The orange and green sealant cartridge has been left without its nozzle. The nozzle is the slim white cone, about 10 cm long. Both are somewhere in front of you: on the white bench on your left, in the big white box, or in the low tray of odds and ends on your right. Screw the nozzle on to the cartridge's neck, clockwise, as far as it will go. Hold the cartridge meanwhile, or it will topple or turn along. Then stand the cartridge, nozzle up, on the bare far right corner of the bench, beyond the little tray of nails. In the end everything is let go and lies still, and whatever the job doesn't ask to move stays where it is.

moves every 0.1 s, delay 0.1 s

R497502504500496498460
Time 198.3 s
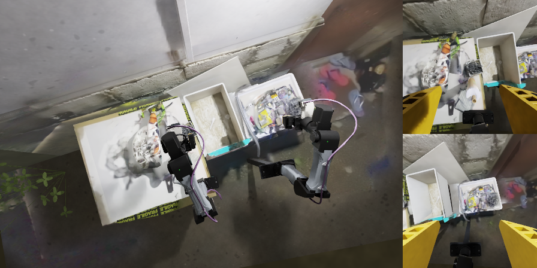C588 R611762281491588546598501517093 L473764255490588546598500521093

R494504507499493496460 L500500500502500499500
R486511517499483491460 L499500499504500498493
R477516526498473487478 L500500499506500497493
R468520533499464483490 L501496498510500496500
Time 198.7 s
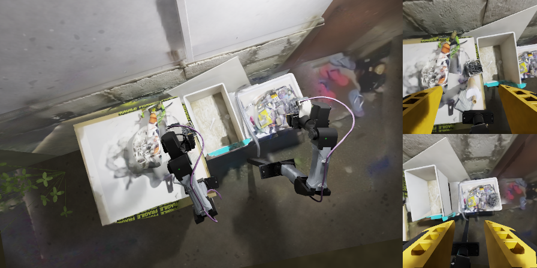C588 R608764283490590542597498526038 L472765255490588546598500521089

R463523537501459481500 L503492498514501496500
R458522536503455480500 L503489499518502496500
R455520535505453480500 L504488500520503495500
R452521532505453480500 L504488501523504495500
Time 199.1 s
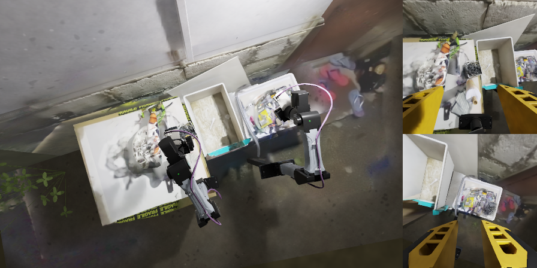C588 R595776293490594532576487563033 L471766253492585553597494524087

R449522529505452481500 L505487502525505496500
R447525524505452481500 L506485501527506498500
R445527521505452482500 L506482502528507499500
R444529516505452482500 L507481501529508501500
